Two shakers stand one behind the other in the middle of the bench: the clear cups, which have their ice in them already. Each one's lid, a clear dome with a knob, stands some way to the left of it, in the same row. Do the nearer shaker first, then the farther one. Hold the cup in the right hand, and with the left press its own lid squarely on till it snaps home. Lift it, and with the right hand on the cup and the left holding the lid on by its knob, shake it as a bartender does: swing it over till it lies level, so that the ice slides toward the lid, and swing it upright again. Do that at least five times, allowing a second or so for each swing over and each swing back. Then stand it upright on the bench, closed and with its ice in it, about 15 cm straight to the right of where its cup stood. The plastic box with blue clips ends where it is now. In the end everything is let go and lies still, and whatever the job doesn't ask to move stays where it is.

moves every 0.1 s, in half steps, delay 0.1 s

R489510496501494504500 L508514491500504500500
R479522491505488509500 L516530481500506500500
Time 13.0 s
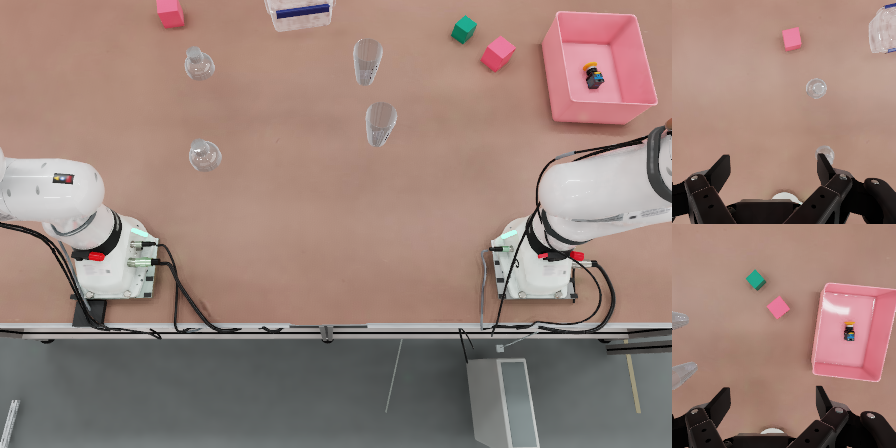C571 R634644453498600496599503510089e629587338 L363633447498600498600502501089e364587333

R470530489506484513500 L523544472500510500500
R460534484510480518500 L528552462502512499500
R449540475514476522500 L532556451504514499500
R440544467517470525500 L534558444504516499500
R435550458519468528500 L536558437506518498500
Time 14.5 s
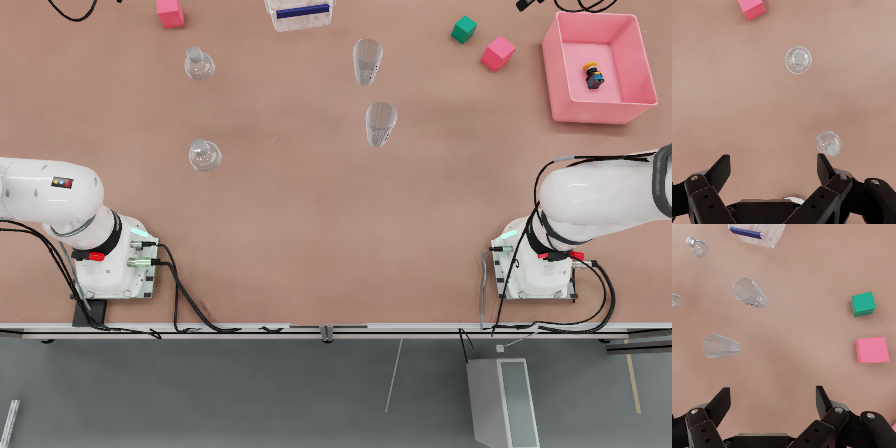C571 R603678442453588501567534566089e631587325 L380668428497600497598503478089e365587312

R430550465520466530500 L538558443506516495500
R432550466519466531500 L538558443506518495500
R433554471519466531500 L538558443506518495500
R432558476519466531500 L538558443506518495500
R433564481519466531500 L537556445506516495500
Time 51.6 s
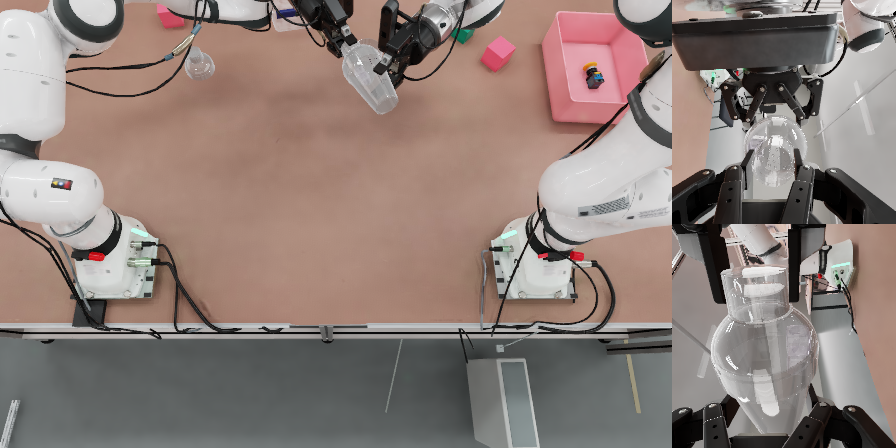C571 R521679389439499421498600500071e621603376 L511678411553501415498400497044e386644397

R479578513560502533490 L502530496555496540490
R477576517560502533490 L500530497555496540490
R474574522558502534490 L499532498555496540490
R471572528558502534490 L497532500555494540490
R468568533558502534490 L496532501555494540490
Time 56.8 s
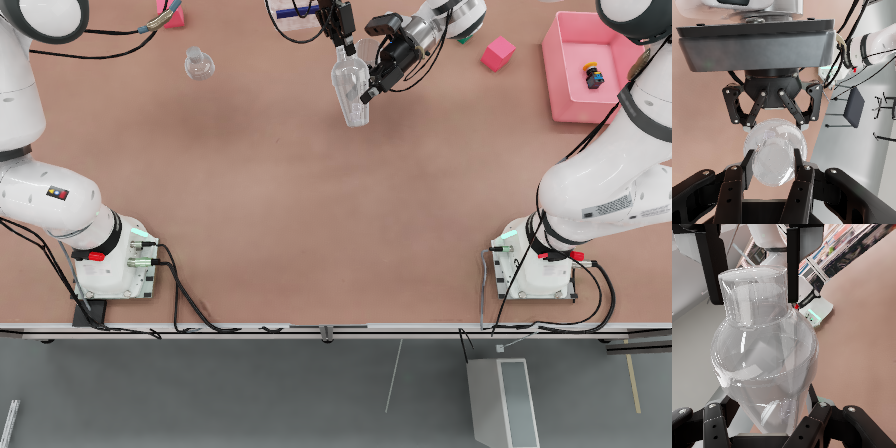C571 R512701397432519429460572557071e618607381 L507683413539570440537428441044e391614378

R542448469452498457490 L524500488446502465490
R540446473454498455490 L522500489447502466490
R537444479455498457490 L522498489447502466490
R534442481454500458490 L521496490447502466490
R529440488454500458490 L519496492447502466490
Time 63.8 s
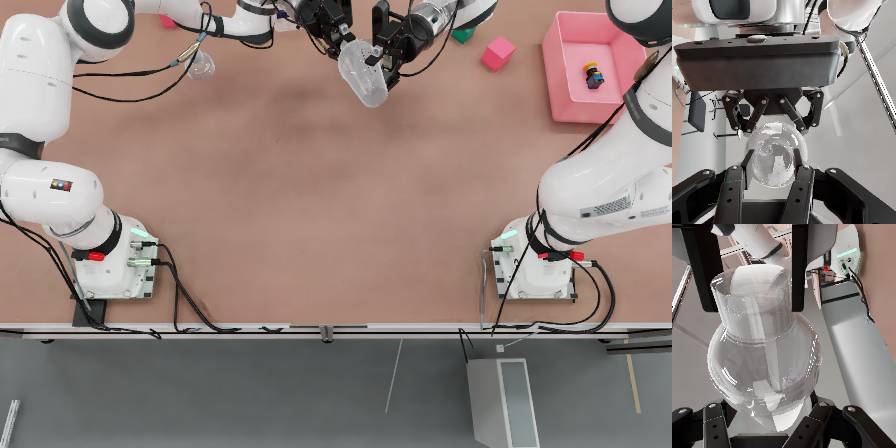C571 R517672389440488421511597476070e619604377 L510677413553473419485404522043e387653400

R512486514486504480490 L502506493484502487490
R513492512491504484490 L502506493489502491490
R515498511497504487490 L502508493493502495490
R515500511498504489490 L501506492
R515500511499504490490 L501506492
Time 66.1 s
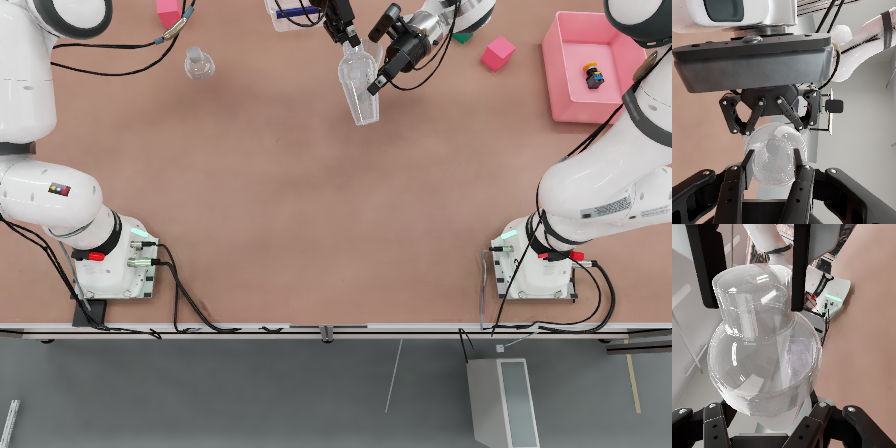C571 R516692392436512424471588539070e618604377 L511679413548545425520411459043e391626387

R493566541554502523490 L489536494552496542490
R491564542554502523490 L488536495551494541490
R489558546552502524490 L486534496551494541490
R489554549552502524490 L485534497549494539490
R485548553552502524490 L483530499549494539490
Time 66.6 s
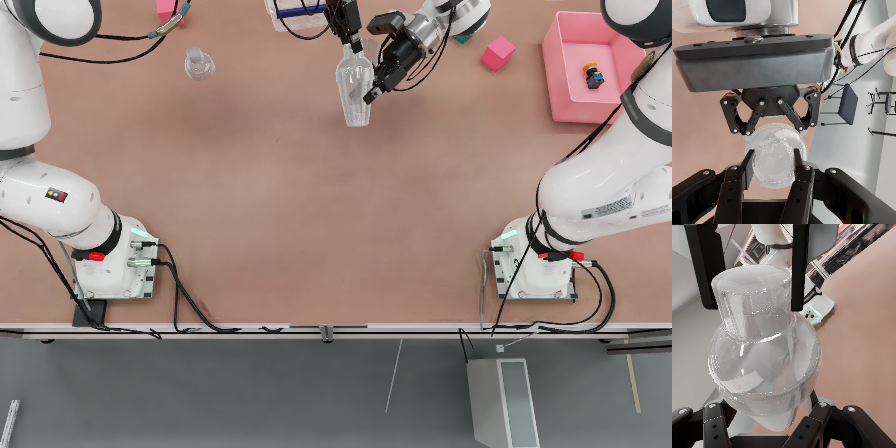C571 R512701397432524431457564564070e617604378 L511682414536575445535434434043e395615377

R482542555552502524490 L481528503551494538490
R479536558551502525490 L479526503551492538490
R476530561549502526490 L475522505550492536490
R473524560548504528490 L474520507550492536490
R471520562548504528490 L474520507550492536490
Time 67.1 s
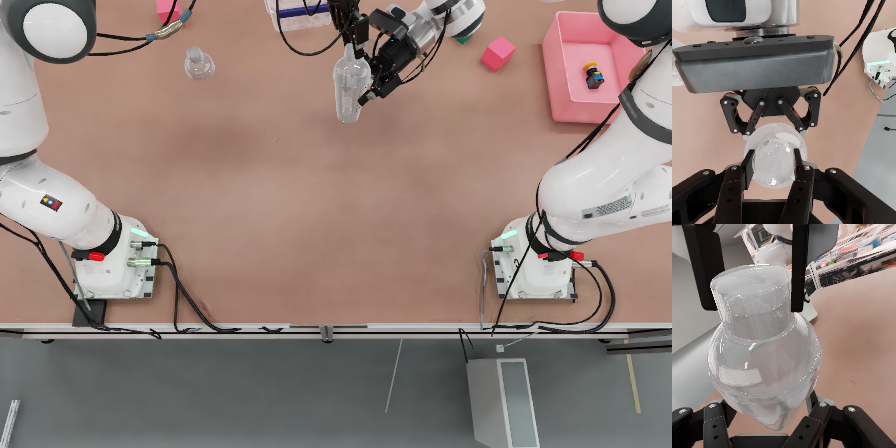C571 R508707405427531440448531580070e617606379 L511683415519594473546467417043e399609367

R472514563548504528490 L474518507550492536490
R474510565546504526490 L475516508548492535490
R482506550533504517490 L477516507535492525490
R493504535518504508490 L477514504519492516490
R497502524507506502490 L477514504508492509527
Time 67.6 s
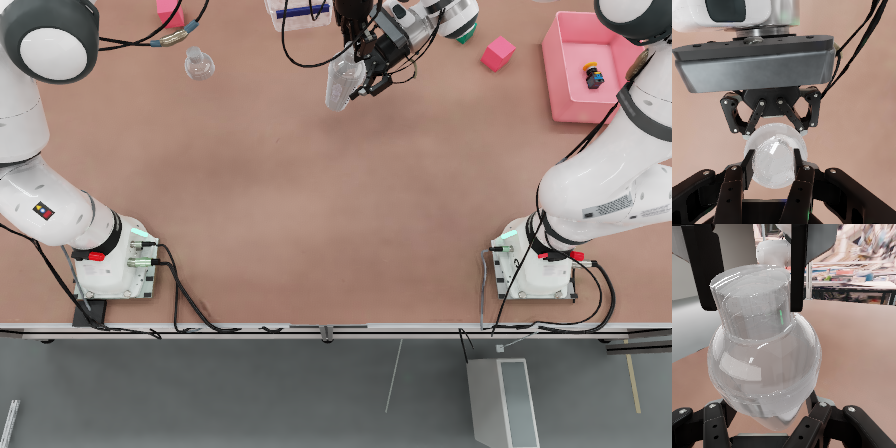C571 R503709413422534448445500583070e617607381 L511684416503600499549497413043e403607360

R500502521502506499490 L477512504504494505527
R502500517 L479512503502494506527
R506506513 L480510504504492505519
R511510501 L480502507504494505506
R513512497 L482498510503494503500
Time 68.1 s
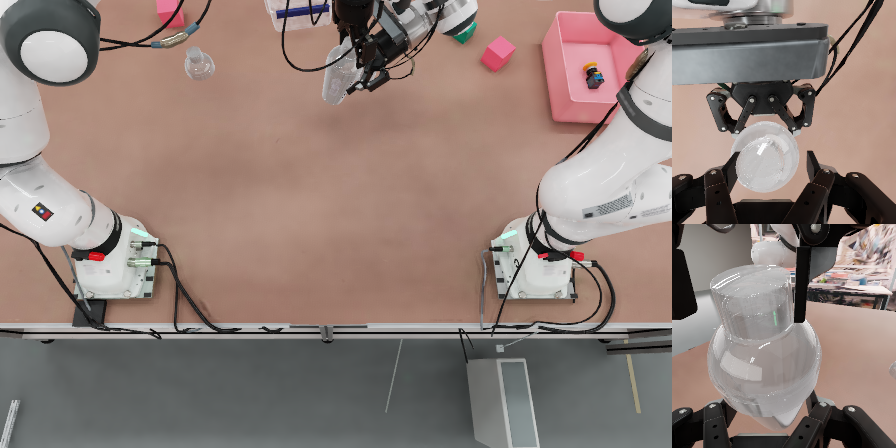C571 R502708416420533450447498585070e617607381 L510686415502600499550498413071e403606360

R513512497 L482496510504494502500
R512510495 L484496509504496502500
R509508492 L485494507
R508506488 L492492507
R504506486 L498490507
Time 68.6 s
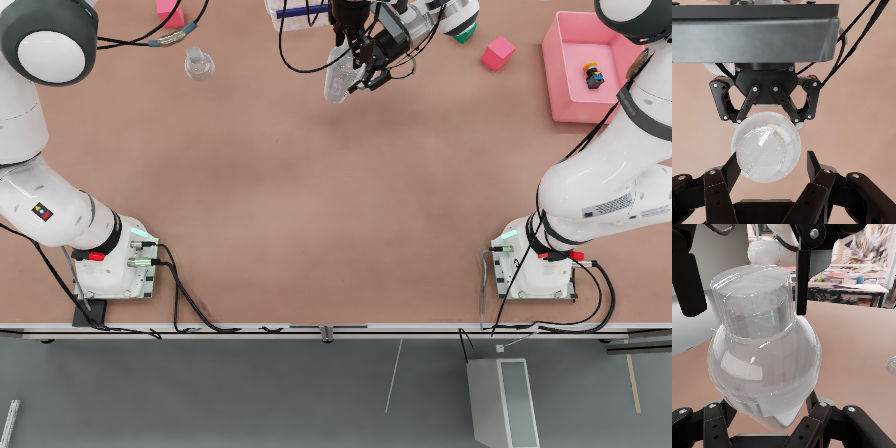C571 R503708417419533451448500586070e617607381 L507687415500600500552500414071e403606359

R504506486 L504492507
R516526488 L504466505502500499518
R530546492503496495490 L505440503500500500518
R557550493505496493490 L504414502500500500517
R577548495508494493490 L503398500
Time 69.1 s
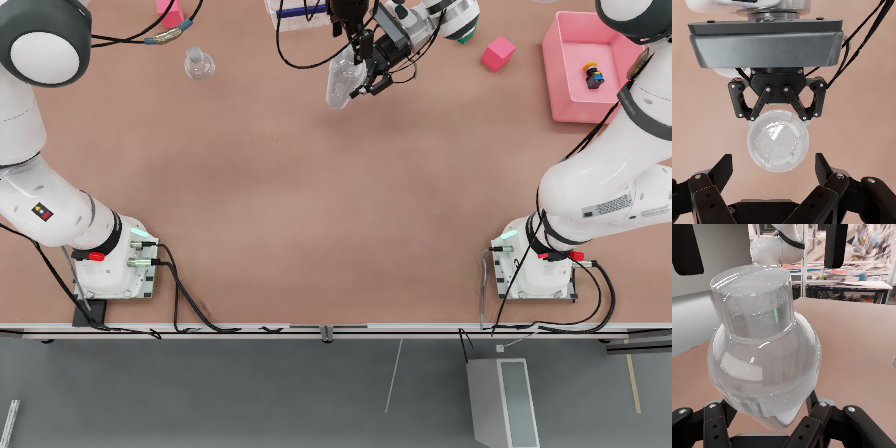C571 R505711414420535450447501585070e618607382 L507682416501600501552501415087e402604358

R593538494510494494490 L506422500
R600530493510494494490 L506454500
R603522488512492492490 L507486502
R606514483512490492490 L507502502494502502500
R608510478513490491490 L506506500494502502500
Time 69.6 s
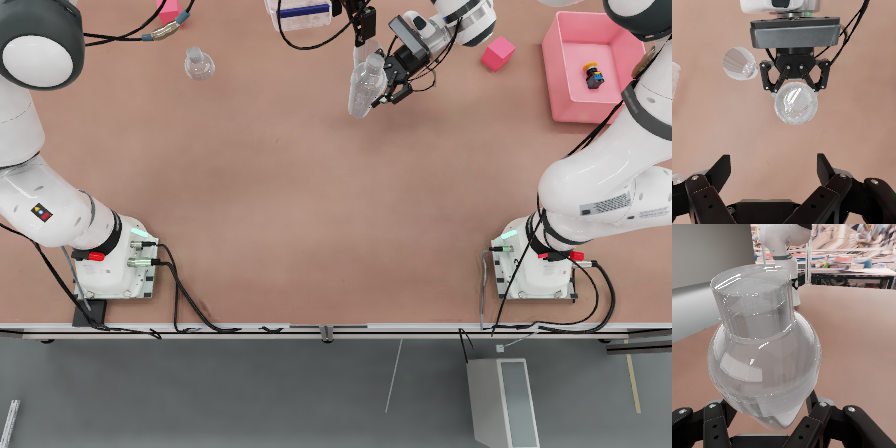C571 R520721415423540450446502584070e622607382 L507670416501600503552502415089e401603356

R610506477513490491490 L507506502494502502500
R610506477512490490490 L511504504
R610506477511490491490 L512502505
R608506478511492491490 L511502504
R608508478512492492490 L507500502
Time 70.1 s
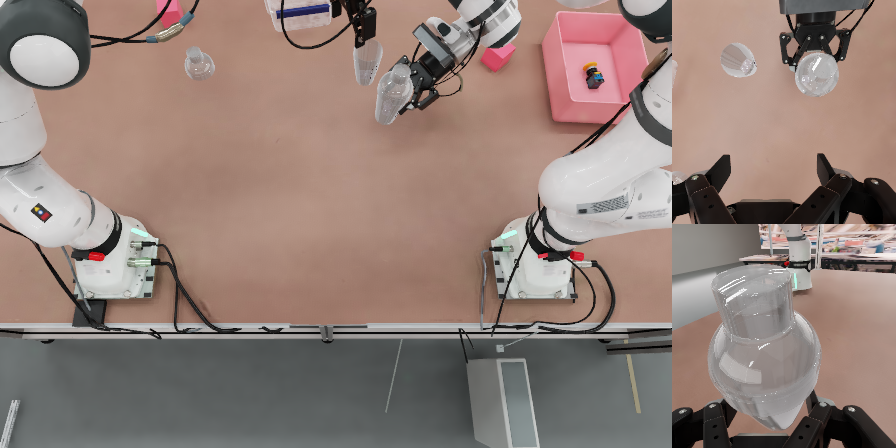C571 R537725413427547449444502583070e625603378 L507671416500600501552501415089e403605357

R608508478512492492490
R607506477512490492490 L499496498
R607504477512490492490 L497496497
R605504478512490492490 L497496497
R598516479510490494490 L497498497
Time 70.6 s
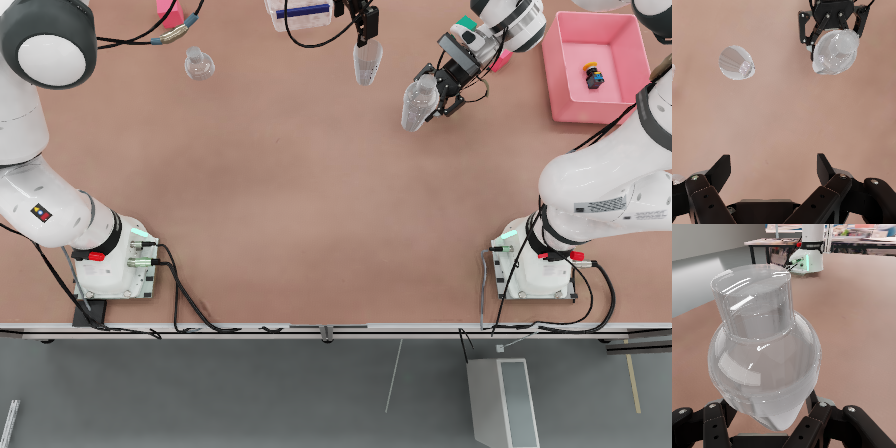C571 R557731410432554450441502581070e629601374 L508671416500600500552500414089e404606358

R587524481510492494490 L496498498
R562518483507494496490 L496500498
R541528489506494498490 L494500500
R525534495507494499490 L494500500
R516542497507494499490 L494500500
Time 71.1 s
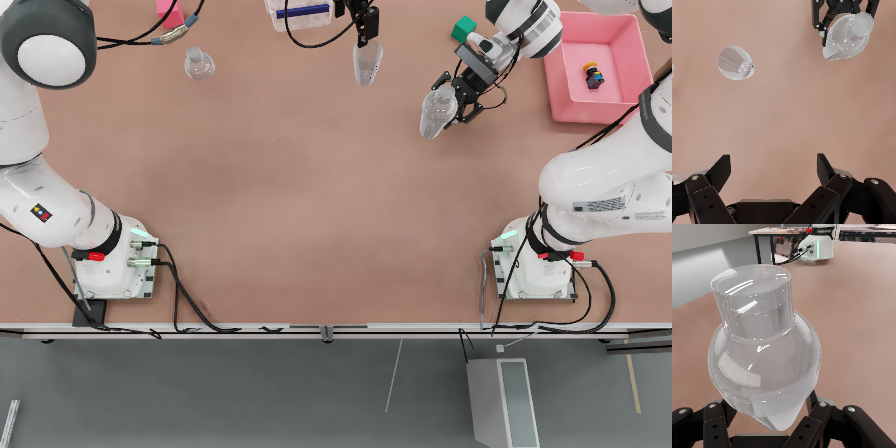C571 R567736408435557450440502580070e631601374 L508671416500600500552500414089e404606358

R511538498506494500490 L494500500
R510538499504494502490e515520527 L494500500
R508534501504494502490e518520527 L494500500
R507530502 L494500500
R507520505 L494500500
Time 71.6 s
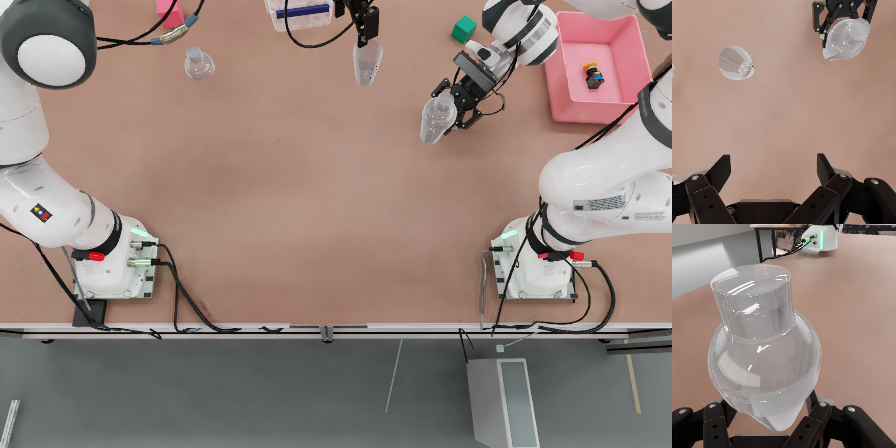C571 R568742407436558450440502580070e632603376 L508671416500600500552500414089e404606358

R505518506 L496500498
R505518506
R504520507
R504522507e520518520
R504518507e520516517
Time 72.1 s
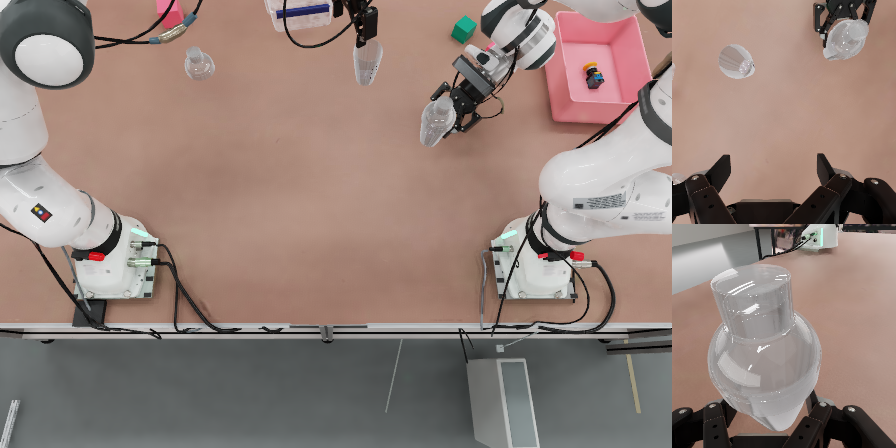C571 R568744407436558450439502580070e634604378 L507671416500600500552500414089e403605358

R502512509
R505508509
R505508509
R505508509
R505508509
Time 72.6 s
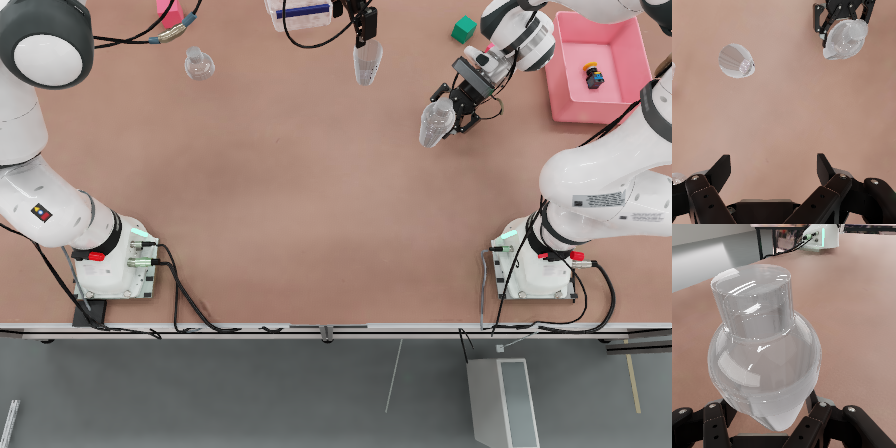C571 R568745407436558450439501579070e635605379 L507671416500600500552501414089e403605358

R504508507
R504508505
R504508505
R503508503
R503508503
R503506503500500500519 L482510507500498497500
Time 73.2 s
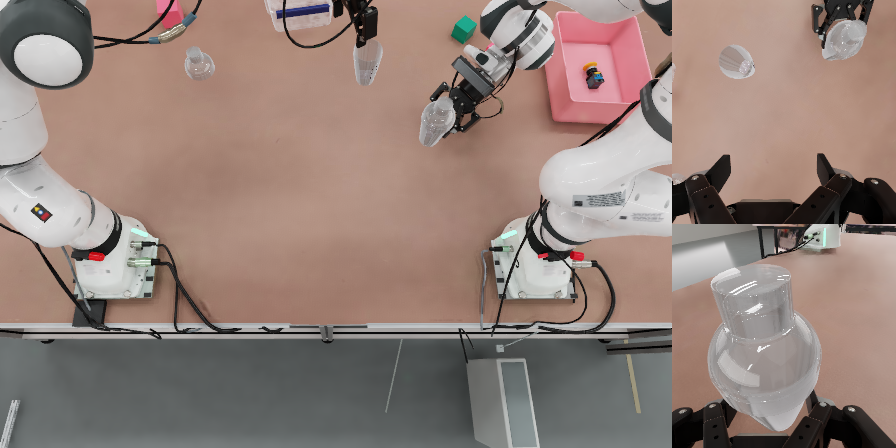C571 R568745407436558449438500579070e636606380 L508671416500600501552500414089e402605358

R501504504500500500519 L463520516502496496500
R501504504500500500519 L442528521502494496500
R501502502500500500511 L425530520502494496500
R516498510 L415532518502494496500
R531494521e525504502 L411534516503492495500
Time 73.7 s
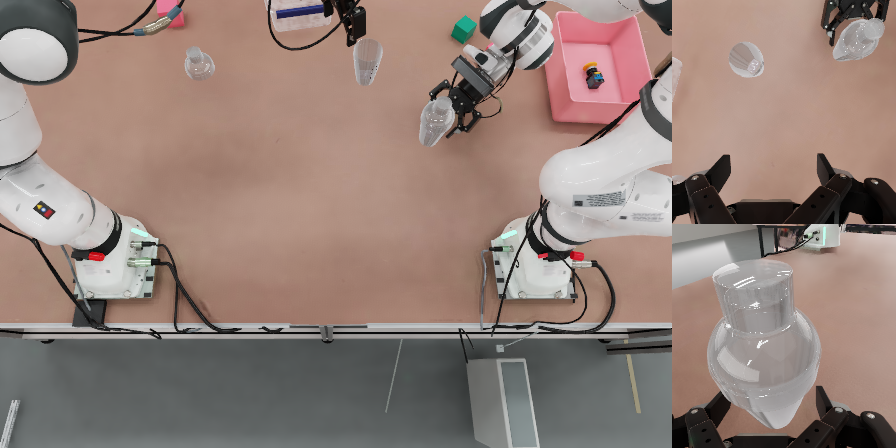C571 R568746408436558450438500578089e637606380 L500676422503600503554501416089e397601356

R546490532e533506501 L408534516503492495500
R551486538 L407536514503492495500
R548484538494502502500 L407534517503492495500
R546482535494502502500 L408534519503492495500
R541482536493502501500 L411532519503492492500
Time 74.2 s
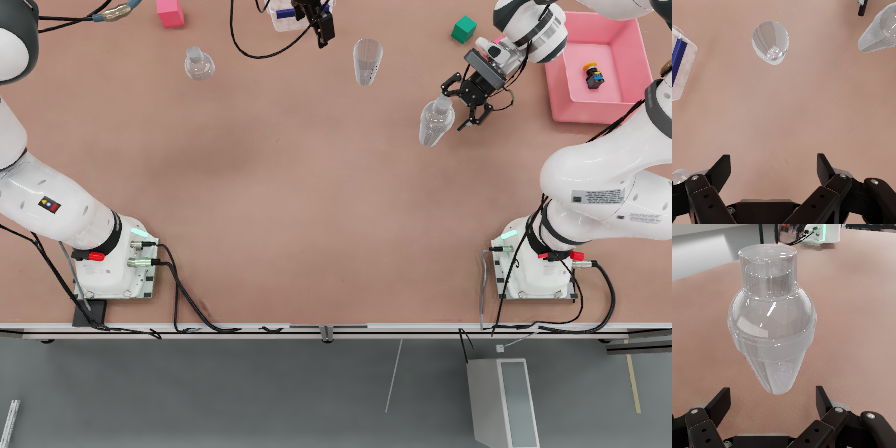C571 R578745416436559451438497578089e641608381 L484684427505600506558502419089e388595351

R540482537493502501500 L413532519503492492500
R519480544491502502500e525520513 L413532519503492492500
R500478550490504503500e523526520 L415530518503492492500
R478478551490504506500 L416530519503492492500
R462480548488506508500 L419528519503492492500
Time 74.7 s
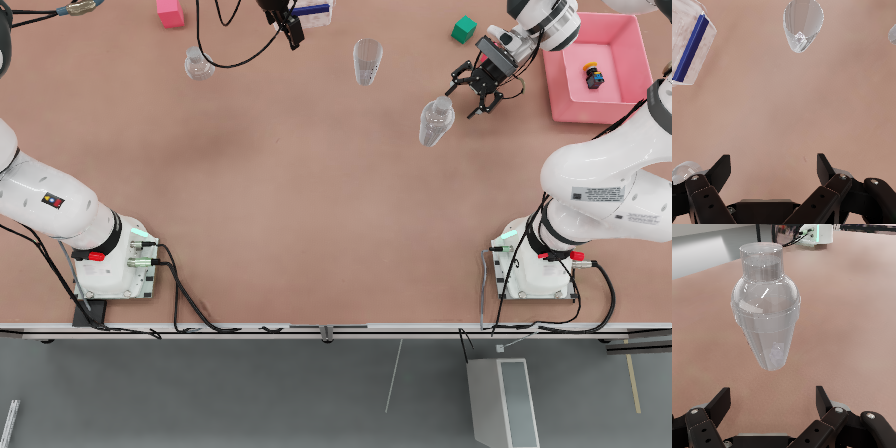C571 R583744424435559452439498579089e645610383 L469692433508599509562502421089e382592346

R453480546488504508500 L420528521503492492500
R450480546488504508500 L422526522503492492500
R448480547488506508500 L422526522503492492500
R447480548488506508500 L425526523505492490500
R444478548488506508500 L425526523505492490500
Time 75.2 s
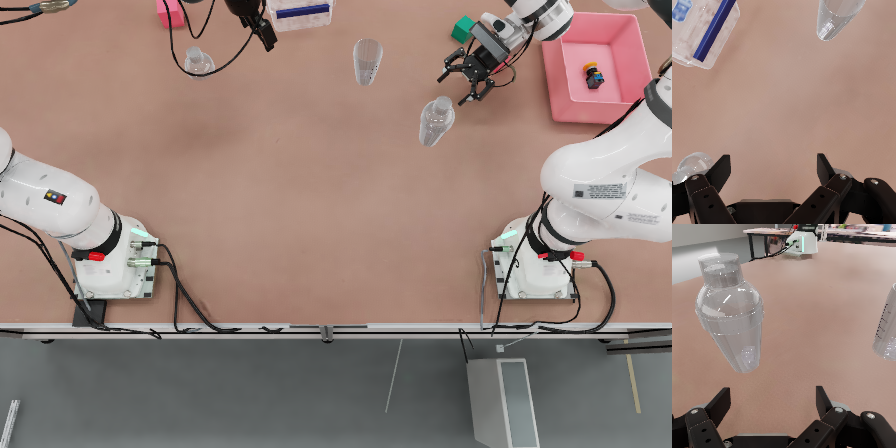C571 R577742435431554453442497582089e647617389 L451701439511599512566502425089e378590343

R441476548489506509500 L425526523506492492500
R440476549488506510500 L425526523505492493500
R437474549488508510500 L426524524503492492500
R435474550488508510500 L427524526503492492500
R432472550486508512500 L427524528505492490500
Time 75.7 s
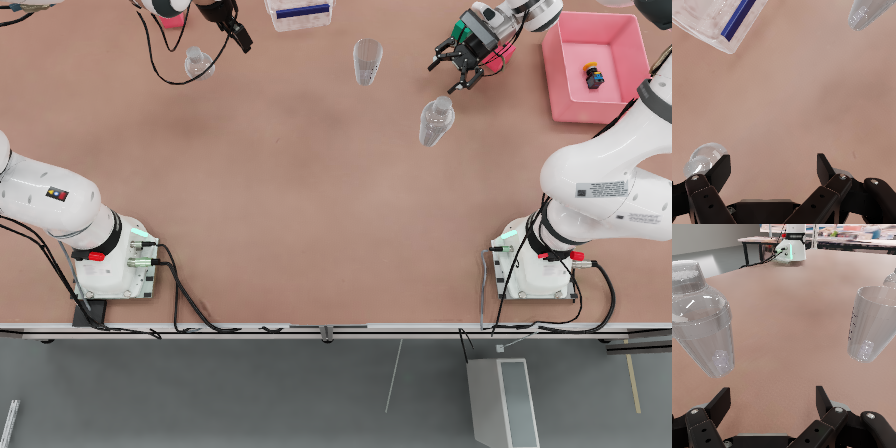C571 R570741444428551453444498583089e646623394 L436709445513598516570502428089e375589342

R431470549488508513500 L427526528505492490500
R428470548488510513500 L428526527505492490500
R427470547488510513500 L430528529505494493500
R427470544488508513500 L431530530505494493500
R426468543486508512500 L432532535503492492500
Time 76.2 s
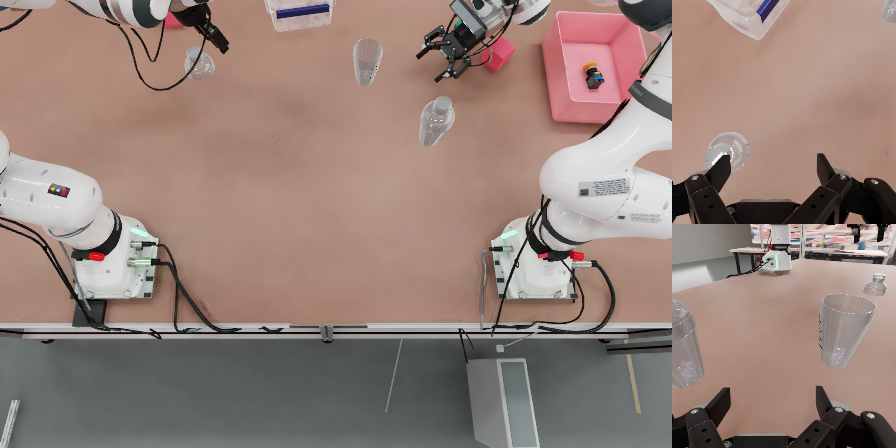C571 R561740453424546455448498585089e645630398 L419715450516597520573502432089e372590344

R424468544486508512500 L433536536503492492500
R423468542489508512500 L433540542503492492500
R425468538489508512500 L439542542503494492500
R438472527491506511500 L459534535502496493500
R441472524489506509500 L468530533503496495500
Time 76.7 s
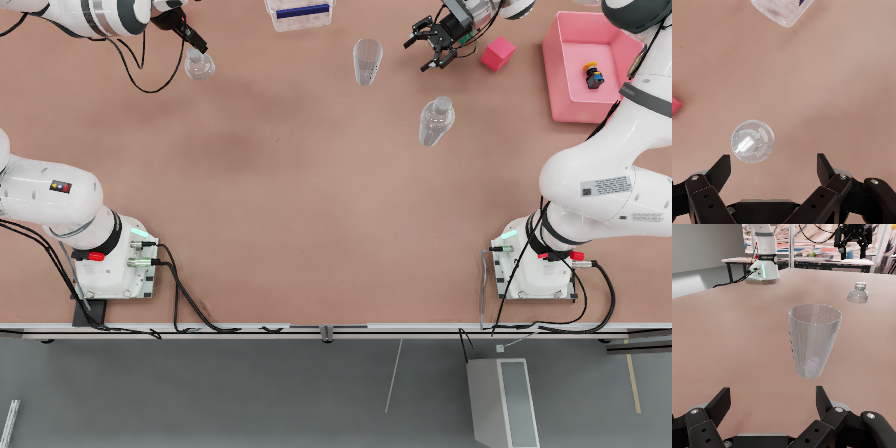C571 R552738461420542456451498587089e642636402 L404722454518595524577501436089e370590347

R446472523489504509500 L476526531503496495500
R446470523489504509500 L478522530502496496500
R451470516489504509500 L482520526
R454472513489504509500 L487518525500498494500
R455472509489504509500 L491514523
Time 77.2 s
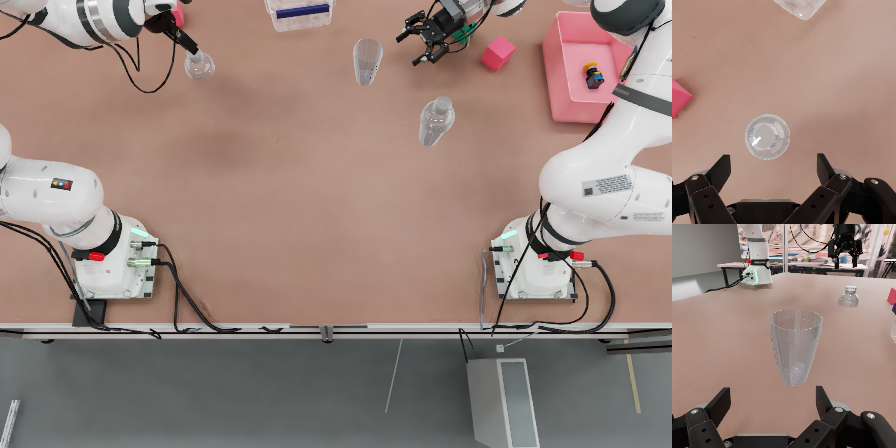C571 R547738465419540457453498588089e640640404 L398725457519595526578501438089e369591351

R457470508491504508500 L492514525
R458470507491502508500 L495512525
R458470507491502508500 L498512525502498496500
R458470507491502508500 L499512527
R460472505491502508500 L501512526
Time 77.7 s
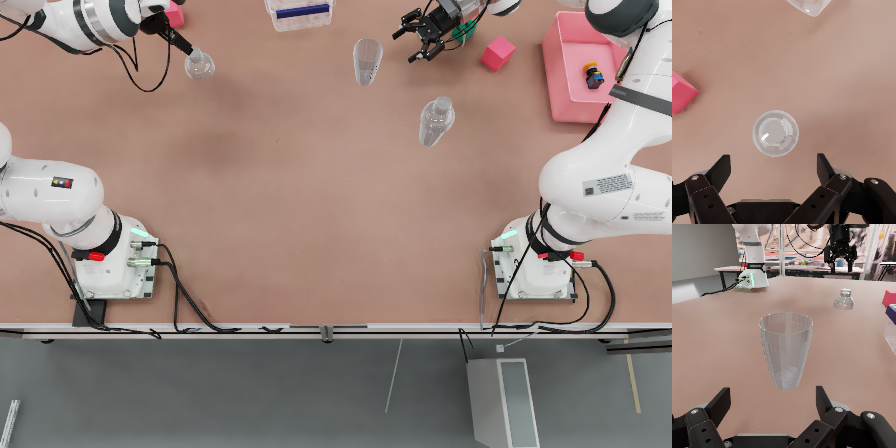C571 R544737467418538458454498589089e639642405 L394727458519594527579501438089e369592352

R464474502491502508500 L505510522
R467474499492502507500 L510508521
R472472498492502507500 L514504520
R473472497492502507500 L515504521
R473472497492502507500 L515504521
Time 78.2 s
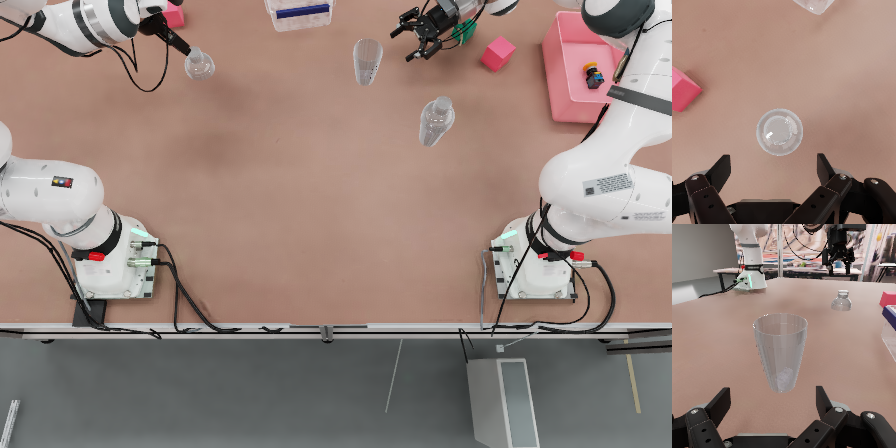C571 R543737468417538458454498589089e638644405 L393728458519594527579501439089e368592353

R474472494492500507500 L515504521
R478478495495500504500 L513504518
R486486496 L509504511
R493492498 L505502503
R500496497
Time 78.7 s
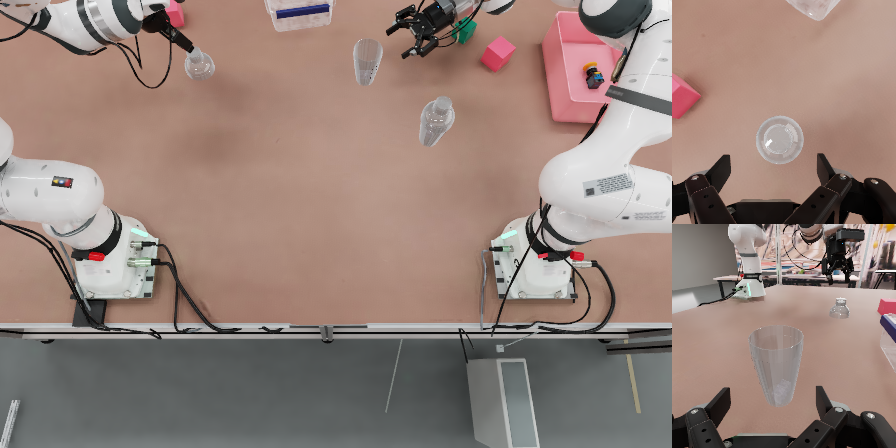C571 R539734468416534457455500589089e637644405 L395728461521594527579500438089e369593355

R506498498 L502496496
R507500499 L502494496
R507500499 L500494494
R506500498 L499496496
R506498498 L499496496
R503498497 L497496497
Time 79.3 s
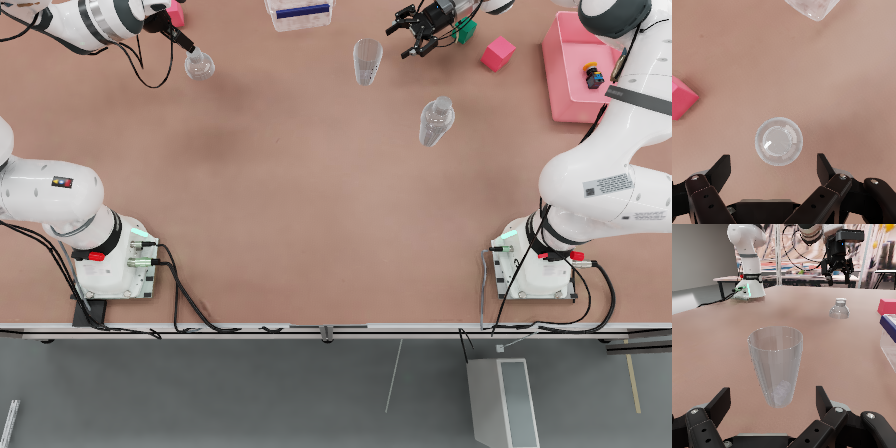C571 R539734468416534458455500589089e637644405 L395729461521594527579500438089e369594356

R503498497 L497496497
R503498497 L496496495
L496496495
L497496497
R499502496 L499496496
R499502496 L499496496
R499502496 L500498494
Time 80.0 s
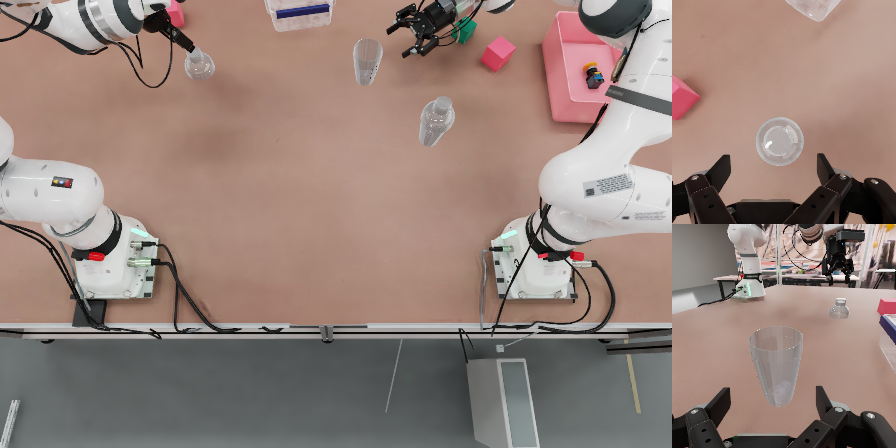C571 R540734468416534457455500589089e637643405 L395728461521594527579500438089e369593356

L500498494
L499500496
L499502496
L499502496
L499502496
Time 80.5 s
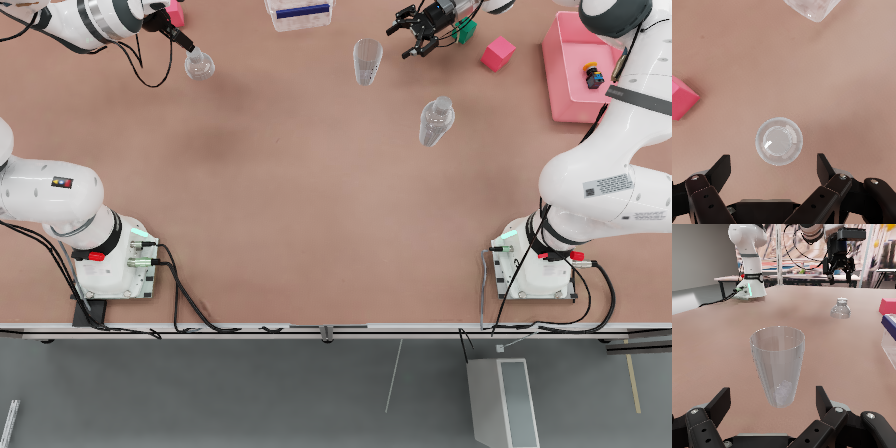C571 R539734467416534457454500589089e636643405 L395728461521594527579500438089e369593355

hold
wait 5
R479510491 L504516505
R459518483 L508532509
R440524473 L510548515
R424528467 L514562522
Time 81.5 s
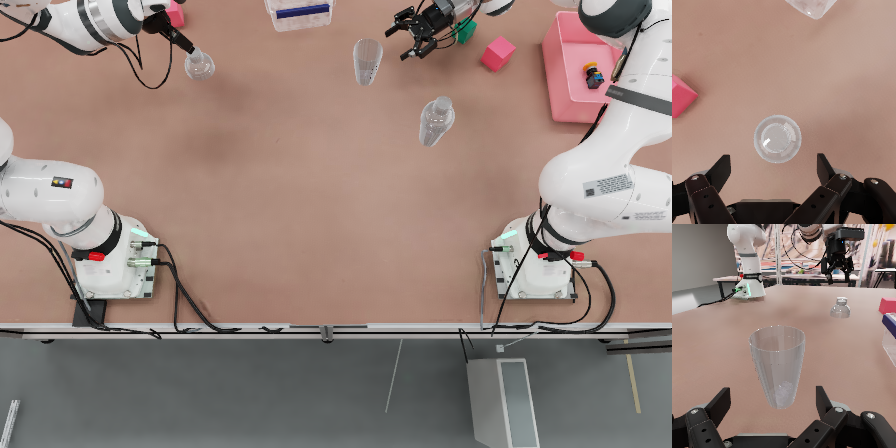C571 R538735466416534458455500589089e636643405 L395729460521594526579500438089e369593356

R439520476 L514558525
R445520479 L516560528
R453516485 L517556533
R456516488 L517550535
R464514492 L516542534
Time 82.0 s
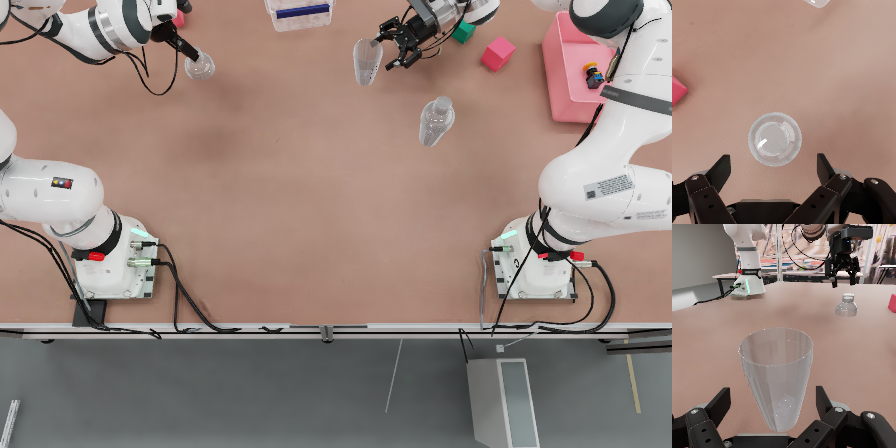C571 R527739460417536457454501589089e631643405 L396736460520594526579500439089e370596361

R465512493 L515538532
R466512495 L515536532
R468512496 L513534531
R468512496 L513534531
R466512497 L512532529
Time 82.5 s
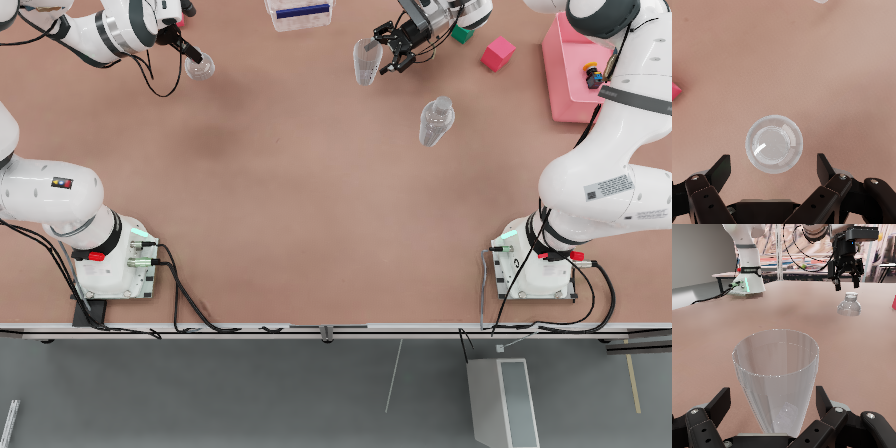C571 R524740458417536457454501589089e630643405 L397740461520594526579500439089e370598365

R466512497 L512532529
R466512497 L512532529
R472512501 L513530528
R474510504 L512526526
R480508507 L511524525
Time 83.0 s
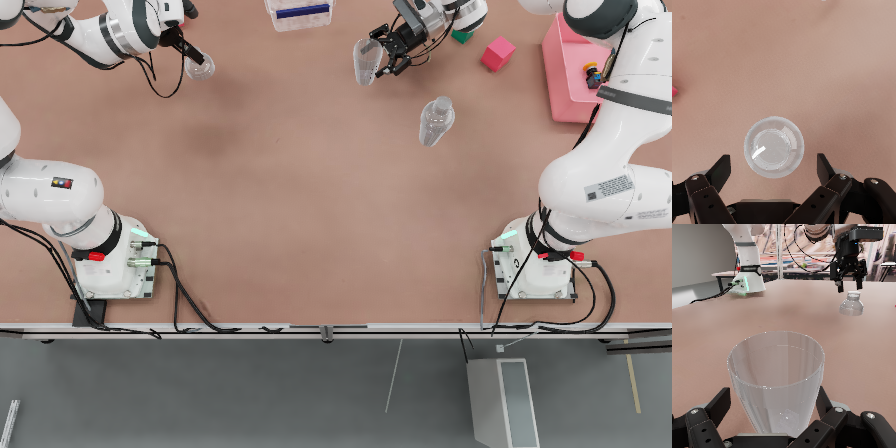C571 R521741456417537457454501589089e629643406 L397742462520594526579500439089e370599367

R481506508500502506500 L510520523
R481506508500502506500 L510520523
R482506507500500506500 L510518523
R484506509 L508518522
R488504510 L503516516
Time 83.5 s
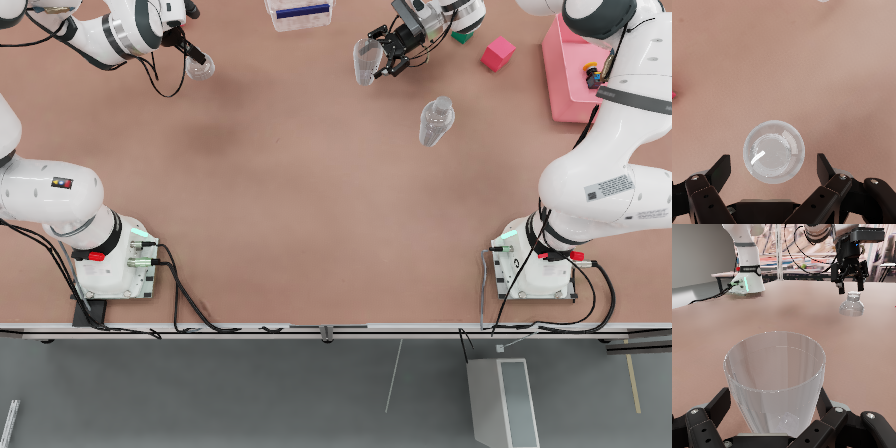C571 R520742456417535457454501589089e628644406 L399743464520594527579500438089e370601368

R494504511 L501510510
R498502507 L497502503
L497496500
R503498497 L497492497
R503498495 L499492496
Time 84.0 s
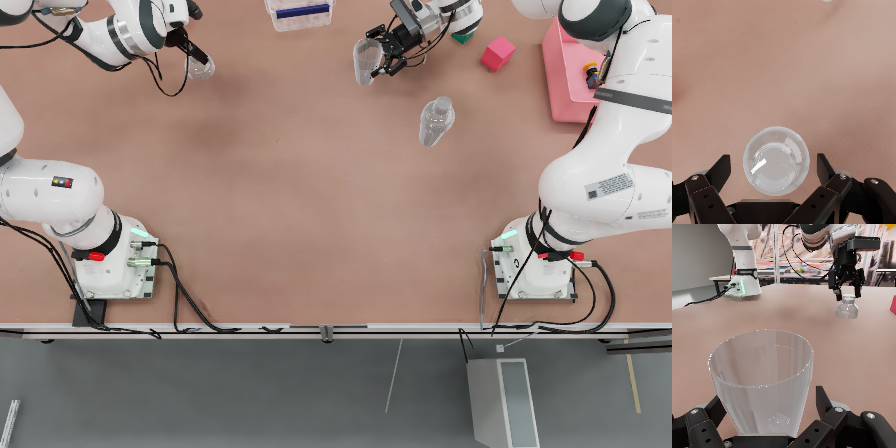C571 R518742458416534458456500590089e628647407 L399745466521594527579500439089e370603371

R503498492 L500492494
R505498490 L499494493
R506498492 L498494494
R508500493 L498494494
R507500496 L498494494
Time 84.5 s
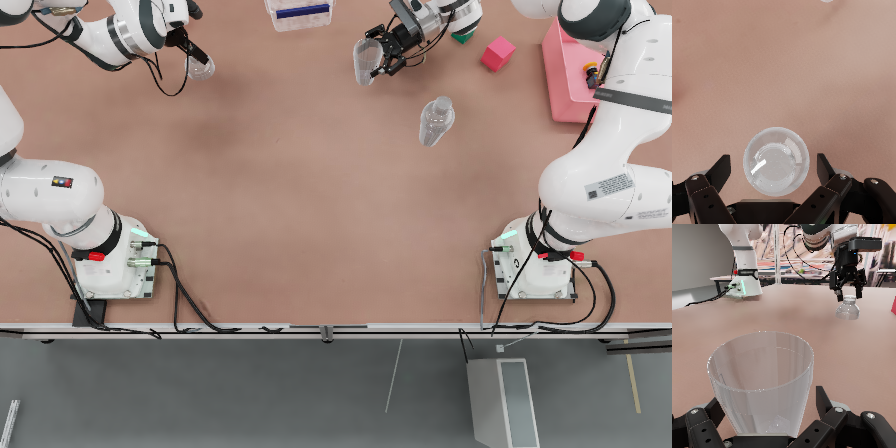C571 R518742458416534458455500589089e628647407 L399745466521594527579500438089e370602371

R506500498 L498494494
R506498498 L498496494
R504498499 L498498491
R504498499 L498500491
R504498499 L499500493
